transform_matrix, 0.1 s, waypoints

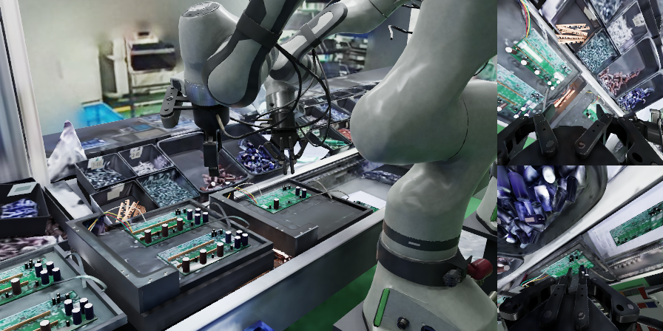R 519 -35 53, -47 30 -83, -59 -80 5, 17. L 473 269 170, 23 -25 -94, 67 -66 34, 88. Camera -248 848 521, 68 -64 -36, -69 -73 0
right matrix: 0.655 -0.593 -0.468 0.519 -0.515 -0.804 0.298 -0.035 -0.553 0.046 -0.832 0.053; gripper: 0.017
left matrix: 0.706 0.668 0.235 0.473 0.708 -0.662 -0.246 0.269 -0.009 0.340 -0.940 0.170; gripper: 0.088

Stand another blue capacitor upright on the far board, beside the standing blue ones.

right matrix: 0.636 -0.698 -0.329 0.541 -0.668 -0.712 0.217 -0.038 -0.386 0.082 -0.919 0.064; gripper: 0.018
left matrix: 0.703 0.673 0.228 0.472 0.711 -0.658 -0.249 0.269 -0.018 0.337 -0.941 0.170
